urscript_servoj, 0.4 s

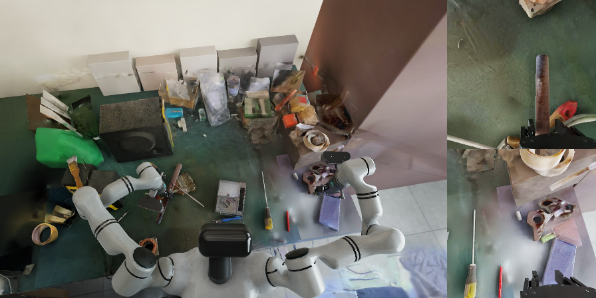R joints 28 49 -84 -85 -95 -108 193, 315 -421 187, 13 0 -99, 0 -100 0, 35. L joints -54 -62 138 92 97 72 -34, 351 249 43, 10 -2 -99, 28 96 1, 42. Camera -98 2 1243, 51 -1 -86, 0 -100 1
servoj([0.4891, 0.8589, -1.4669, -1.4887, -1.6608, -1.8842, 3.3753]) # right
rq_move(115) # right
servoj([-0.9339, -1.0870, 2.4112, 1.6092, 1.6850, 1.2492, -0.5914]) # left
rq_move(87) # left

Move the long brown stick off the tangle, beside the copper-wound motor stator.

rq_move(112) # right
servoj([-0.9150, -1.1076, 2.3849, 1.6048, 1.7069, 1.2669, -0.5846]) # left
rq_move(85) # left
